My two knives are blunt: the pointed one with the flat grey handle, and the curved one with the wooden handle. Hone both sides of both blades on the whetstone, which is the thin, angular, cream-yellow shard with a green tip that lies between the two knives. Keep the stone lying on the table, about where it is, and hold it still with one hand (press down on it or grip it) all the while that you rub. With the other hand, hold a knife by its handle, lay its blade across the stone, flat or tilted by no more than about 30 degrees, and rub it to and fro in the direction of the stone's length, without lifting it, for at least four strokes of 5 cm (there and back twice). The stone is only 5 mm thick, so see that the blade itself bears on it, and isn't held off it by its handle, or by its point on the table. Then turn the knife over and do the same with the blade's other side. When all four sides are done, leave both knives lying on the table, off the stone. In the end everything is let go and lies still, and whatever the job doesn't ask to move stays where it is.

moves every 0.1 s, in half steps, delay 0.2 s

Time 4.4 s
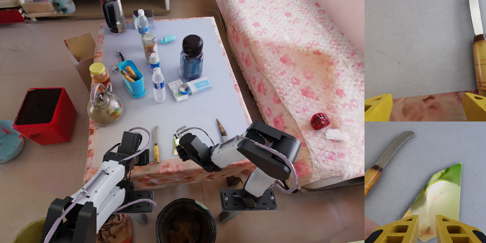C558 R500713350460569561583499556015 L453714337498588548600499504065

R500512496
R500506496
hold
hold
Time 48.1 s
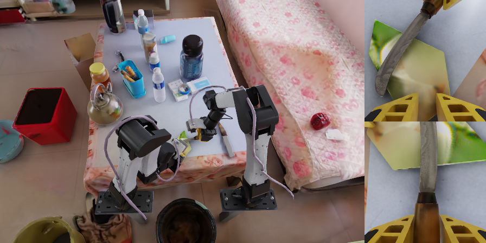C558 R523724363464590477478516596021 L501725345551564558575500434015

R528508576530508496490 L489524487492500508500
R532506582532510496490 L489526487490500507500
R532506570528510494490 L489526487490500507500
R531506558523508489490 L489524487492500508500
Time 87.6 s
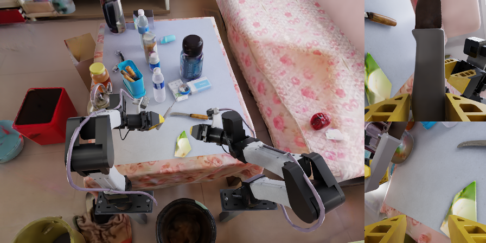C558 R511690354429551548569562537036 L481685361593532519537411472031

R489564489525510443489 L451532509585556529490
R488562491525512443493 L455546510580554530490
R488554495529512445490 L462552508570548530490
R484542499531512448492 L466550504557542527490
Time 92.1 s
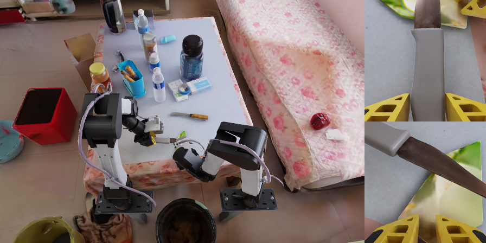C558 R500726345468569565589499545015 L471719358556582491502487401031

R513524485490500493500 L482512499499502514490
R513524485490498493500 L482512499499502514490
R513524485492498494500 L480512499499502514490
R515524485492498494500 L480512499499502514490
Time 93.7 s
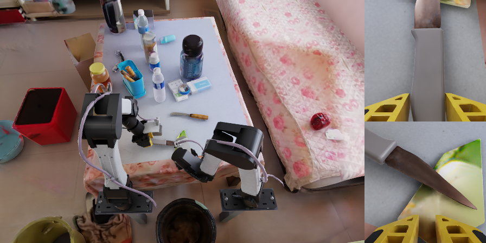C558 R499726346469568566590500543015 L467721357546588490502488401031

R502502498
hold
R507514490494500496500
R509526482488500493500
R511530479486500493500
R513534477484498493500
R513534477484496493500 L500504502502502502490
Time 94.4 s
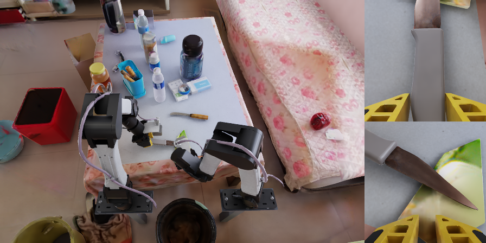C558 R499726346470568567591500541015 L467721357546588490502488401031

R513532477486496493500 L500504504502502504490
R513530477486496493500 L502506504504504504490
R513532477486496493500 L504506504504506506490
R513532477486494493500 L503506514508506506490
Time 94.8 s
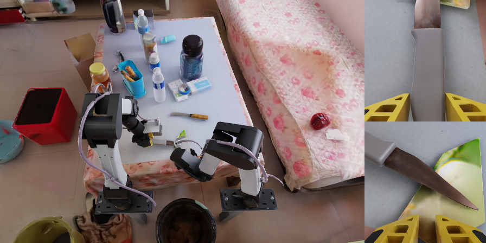C558 R499726346470568567591500540015 L468721357546588490501488401031

R513532477486494493500 L501508522512504507490
R513532477486494493500 L496508542522502507490
R515532477486494491500 L491506556528500508490
R515532477486494491500 L487504561530500508490
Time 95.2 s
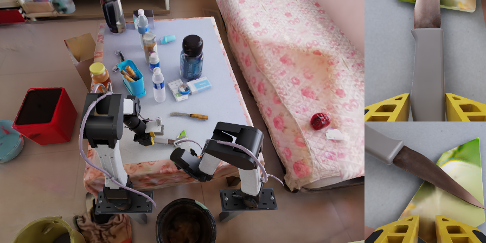C558 R499726346470568567592500540015 L469721361546589496499496400031

R513532477486494493500 L485502561530498510490
R513532477486494493500 L485502549523498511490
R513532477486494491500 L486504537517498511490
R515532477486494491500 L487506511505498510490
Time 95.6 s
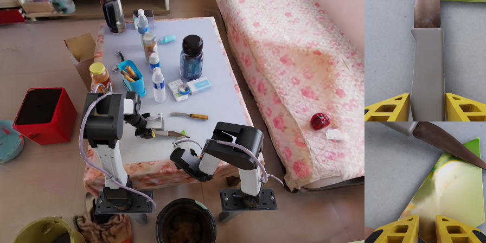C558 R499726346470568567592500540015 L469721372546588512499514401031

R513530477486494493500 L488510491495500510490
R513532477486494493500 L492512464481500509490
R513530477486494493500 L495514442471502508490
R513532477486494493500 L499512436471504510490
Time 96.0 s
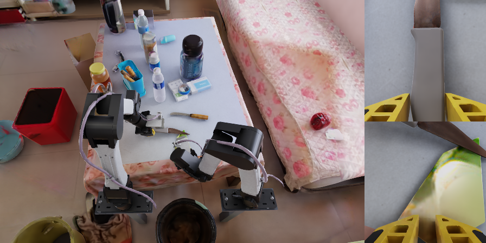C558 R499726346471568567592500540015 L469721373545588513499515401031

R513532477486494493500 L501510440473508513490
R513532477486494493500 L499508452479508513490
R515532477486494491500 L496508466485506513490
R515532477486494491500 L490508493499504510490
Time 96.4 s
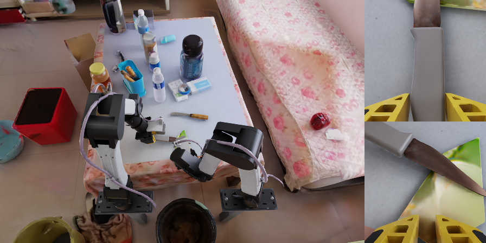C558 R499726346471568567592500540015 L471722360544590494496495400031

R513532477486494493500 L487508511507502510490
R513532477486494493500 L484508535518500509490
R513532477486494493500 L481508557528500510490
R515532477486494491500 L478506567531498512490
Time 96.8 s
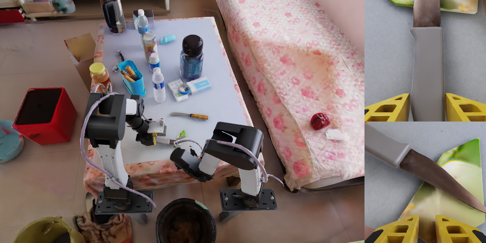C558 R499726346471568567592500540015 L471722361544590495496497400031

R515532477486494491500 L476504569533498512490
R513532477486494493500 L477504555525498513490
R513530477486494493500 L476504539519498513490
R513532477486494493500 L479508513505498512490
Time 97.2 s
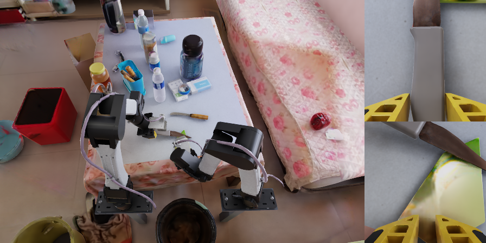C558 R499726346471568567592500540015 L471721373543589512496516401031

R513532477486494493500 L480510493495498512490
R515532477486494491500 L484514465483500511490
R515532477486494491500 L487516445473500511490
R513532477486494493500 L487514437471504512490
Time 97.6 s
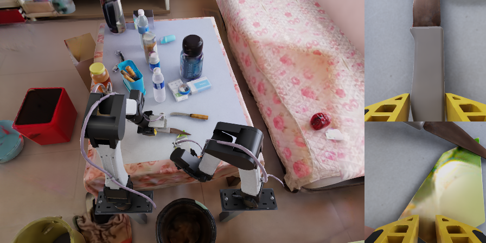C558 R499726346471568567592500540015 L471721373543589513496517402031

R513532477486494493500 L489512437471506514490
R513532477486494493500 L491510451479508515490
R515532477486494491500 L492510468487508515490
R515532477486494491500 L488510495499506514490
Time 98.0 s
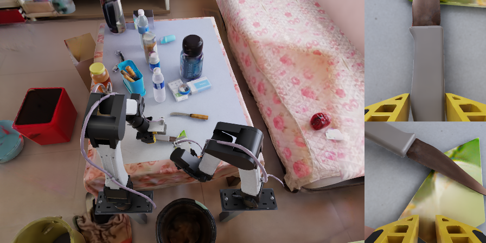C558 R499726346471568567592500540015 L471722361541591495495496400031

R513532477486494493500 L485510511507504512490
R513532477486494493500 L480508537519502511490
R513532477486494493500 L477508559529500512490
R515532475486494491500 L474506569533498514490
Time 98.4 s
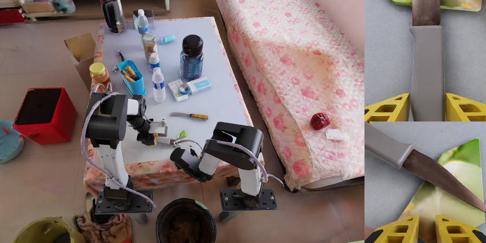C558 R499726346471568567592500540015 L472722362541591496494498400031

R515532477486494491500 L472504569533498514490
R513532477486494493500 L473504553525498515490
R513530477486494493500 L472504539517496515490
R513532477486494493500 L475508513505498514490
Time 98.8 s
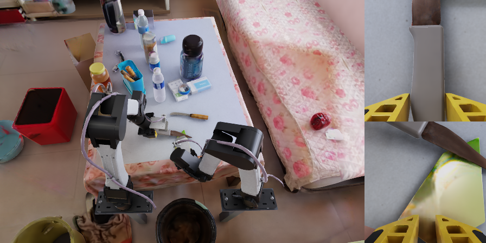C558 R499726346471568567592500540015 L471722374540591514494518402031

R513532477486494493500 L476510495497498514490
R513532477486494491500 L480514469485500513490
R515532477486494491500 L483516447475502513490
R513532477486494493500 L485516437471504514490
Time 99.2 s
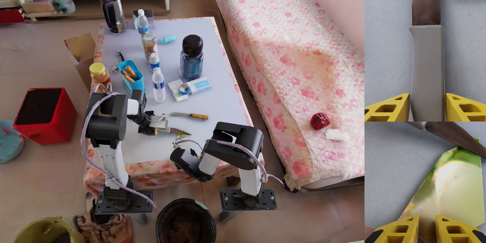C558 R499726346471568567592500540015 L471722373540591513494517402031

R513532477486494493500 L487514445475506515490
R513532477486494493500 L488512461485506515490
R515532477486494491500 L489510473491508516490
R515532477486494491500 L489510473491508516490
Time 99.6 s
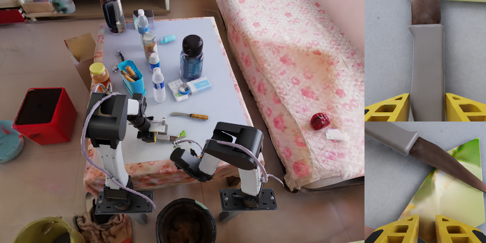C558 R499726346471568567592500540015 L471723363538592498493501400031

R513532477486494493500 L491504481494506508490
R513532477486494493500 L492500496500504500490
R513532477486494493500 L492496508504504496490
R515532477486494491500 L493494512508502494490
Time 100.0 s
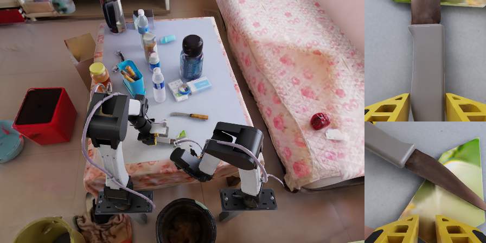C558 R499726346471568567592500540015 L472723361538592494492497400030

R515532475486494491500 L493490518509502490490
R513532477486494493500 L493488520509500490490
R513532477486494493500 L493486524511500489490
R513532477486494493500 L495486524513500489490
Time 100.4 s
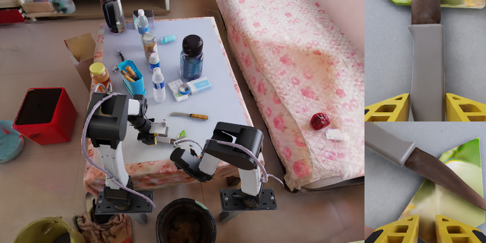C558 R499726346471568567592500540015 L472722361540592495491498400030

R515532477486494491500 L495488522510500493490
R515532477486494491500 L495490516508502496490
R513532477486494493500 L495492514506502498490
R513530477486494493500 L493492514506500498490
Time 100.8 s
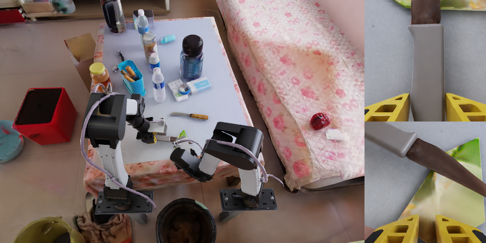C558 R499726346471568567592500540015 L472722363544590497492501400030

R513532477486494493500 L493492514506500498490
R513532477486494493500 L495492512506500498490
R513532477486494491500 L497494512
R515532475486494491500 L499494510
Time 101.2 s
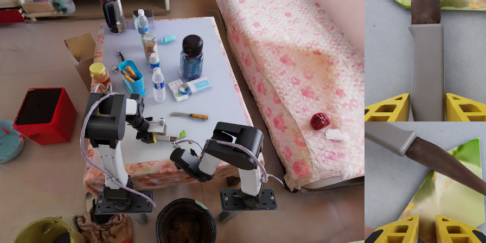C558 R499726346471568567592500540015 L471722363545589498491502400030

R513532477486494493500 L500494508
R513532477486494493500 L500494506
R513532477486494493500 L500496504
R515532477486494491500 L500498504
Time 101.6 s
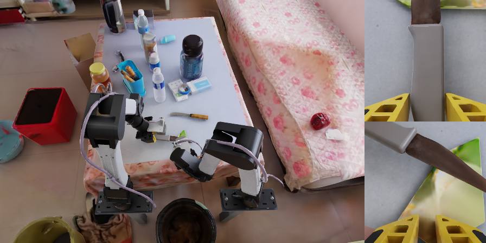C558 R499726346471568567592500540015 L471721364545589499491503400030

R515532477486494491500
R513532477486494493500
R513530477486494493500
R513532477486494493500
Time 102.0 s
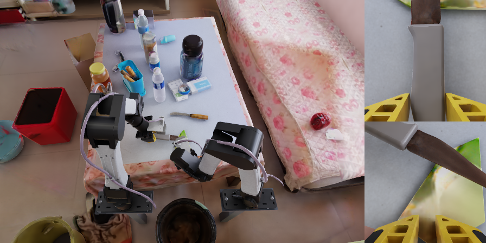C558 R499726346471568567592500540015 L471721364545589500491504400030

R513532477486494493500 L490490495500496500490
R515532477486494493500 L480482491498492498490
R515532477486494491500 L457472480496482496490
R515534475486494491500 L442472465494476494490
R513532477486494493500 L452484461492480496490
R506510492496494498500 L453502449488480493490
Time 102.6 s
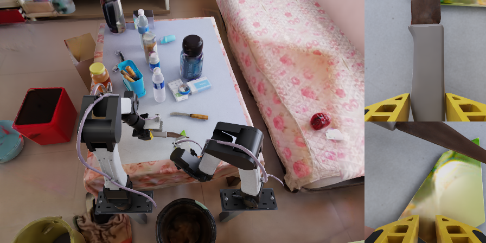C558 R499726346471568567592500540015 L464715366546588507501507400030

R500488508508494502500 L447514443488480491490
R495476518514494505500 L443518441486478491490
R509470515512496501500 L441520441488480491490
R528472506506498494500 L443524443490480491490
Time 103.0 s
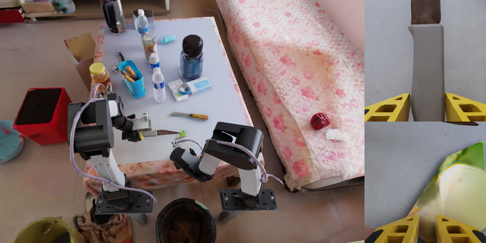C558 R497724347467566567591503542015 L455714362547587511513506401030

R530470504504500496500 L455524445490484491490
R536450506504500498532 L476532455490490493490
R550438505504500498532 L492542462490496491490
R552432503504498500515 L498550462488496491490
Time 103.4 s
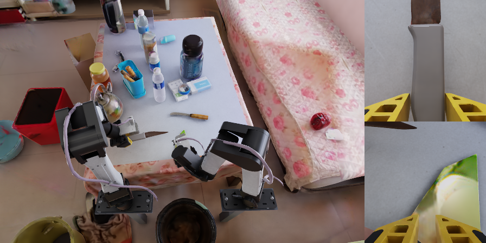C558 R499720348467565568590501543031 L442716357547587517528504404030

R554432503504498502533 L506556462486498491490
R564442499502496500532 L514556461484500491490
R570446500502496500515 L520554463486502491490
R546464499502494500500 L520544465486500493490
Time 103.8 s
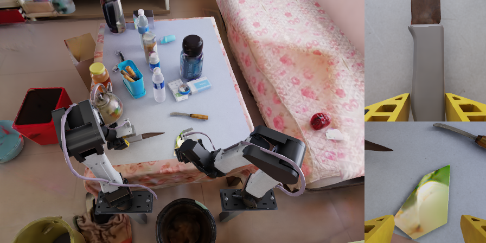C558 R508708349469565569591500541077 L440720357547586519529505405030

R538472496502494500517 L520536463484500491490
R542480492500492496516 L520530465484500491490
R546478495500494498508 L518530465486500493490
R536476496502494500500 L518530467486500493490
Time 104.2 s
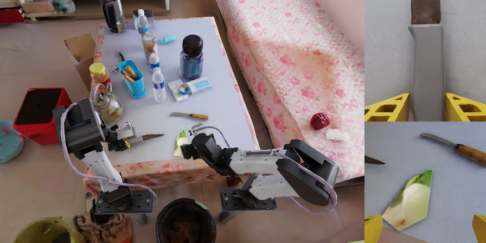C558 R515702349468564570591501541089 L440723356547586519529505405030

R530488494500494498500 L518530465486500493490
R525494491500494498500 L518528465484500493490
R520498493500494498500 L520528465484500493490
R520498493 L518528465484500493490
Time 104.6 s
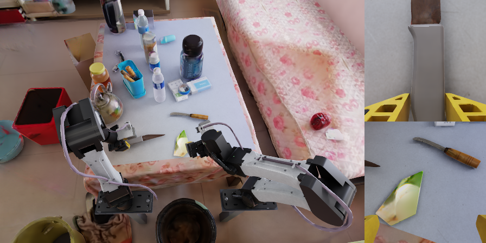C558 R521697349467563570591501541093 L440723357547586520529506405030

R520500493 L518528465484500493490
R520498493 L516522471488500493490
R518498495 L509510482494500496490
R514500495 L504504492
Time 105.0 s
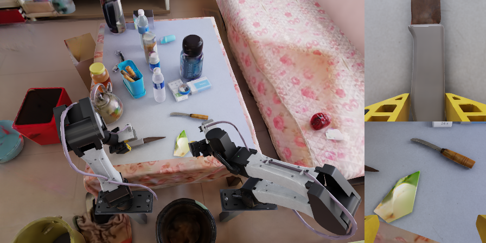C558 R523695349467564570591501542093 L441726353549586515529500404030

R508502494
R506504494
R506506496
R506506496
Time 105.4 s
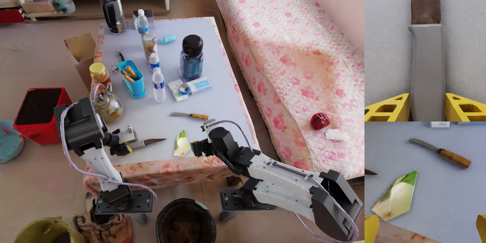C558 R524694349467564570591501542093 L442727352550586514529499404030

R506506496
R504506496
R504508496
R502506498
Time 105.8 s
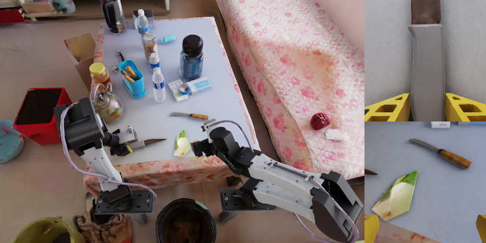C558 R525694349467563570590501543093 L442727352550585514529499404030

R502504498
hold
hold
L500500500500500500522
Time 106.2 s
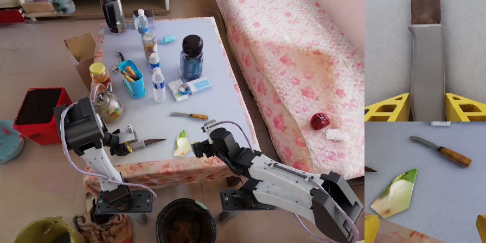C558 R525695349467564569590500543093 L442727352550585514529499404030

L500500500500500500522
L500500500500500500519
hold
hold
hold
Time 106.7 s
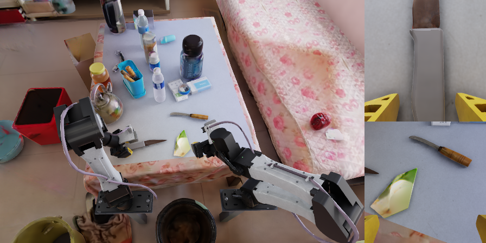C558 R525695349467564569590500543093 L442726352551585515529499404052

hold
L498490500
L498478500
L496446502500500502512
L489416509504500504512
L471388526512500509526
L456378538517502511521
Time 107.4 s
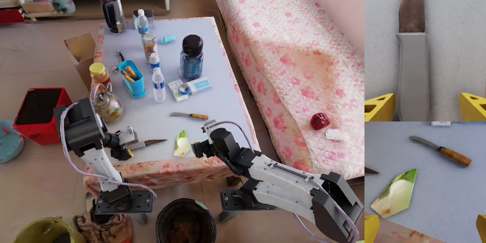C558 R525695349467564569590500543093 L445722348554584508529491405063

L450378533517502511520
L446382527515504511511
L455406524515504513505
L461428522515504513500
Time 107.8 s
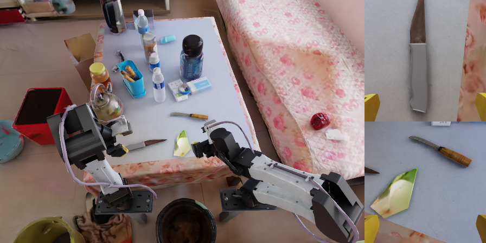C558 R525695349467564569590500543093 L440703349555583510530491405093

L475456515511504513500
L479470513509504511500
L483476511507502510500
L485478511507502510500
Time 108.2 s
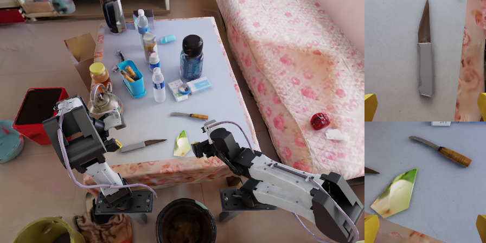C558 R525695349467564569590500543093 L436697351554583512530495405093

L485480511507502510500
L485480511507502510500
L489482509506500508500
L494488506504500506500
